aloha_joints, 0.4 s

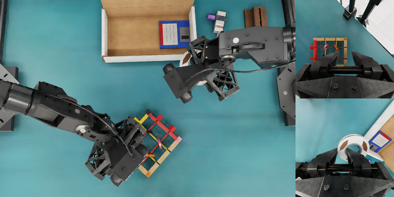R joints -6 1 30 -1 60 -33, 32 -151 94, 1 -2 -100, 88 48 0, 25. L joints -16 11 28 -39 25 59, -175 47 74, -39 -41 -83, -73 68 0, 41. Camera -166 4 766, 21 0 -98, -2 -100 0
[-0.281, 0.189, 0.486, -0.678, 0.435, 1.031, 0.64, -0.102, 0.016, 0.520, -0.015, 1.054, -0.582, 0.39]

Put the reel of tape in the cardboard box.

[-0.280, 0.186, 0.486, -0.677, 0.437, 1.032, 0.64, -0.223, 0.136, 0.367, -0.014, 1.076, -0.442, 0.00]
